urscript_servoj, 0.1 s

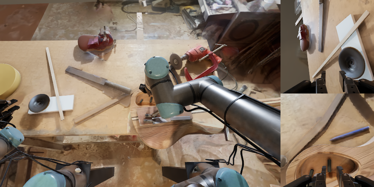R joints 107 -90 128 -136 -96 -145, 397 -77 98, 16 -6 -98, -31 -95 0, 24. L joints 135 -91 149 -185 -134 -48, 320 552 166, 80 -18 -57, -56 13 -82, 30. Camera 77 1 757, 45 -2 -90, -1 -100 1
servoj([1.8677, -1.5700, 2.2313, -2.3767, -1.6718, -2.5336]) # right
rq_move(186) # right
servoj([2.3513, -1.5876, 2.5966, -3.2359, -2.3386, -0.8322]) # left
rq_move(168) # left

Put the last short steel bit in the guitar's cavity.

servoj([1.8662, -1.5720, 2.2279, -2.3735, -1.6705, -2.5344]) # right
rq_move(187) # right
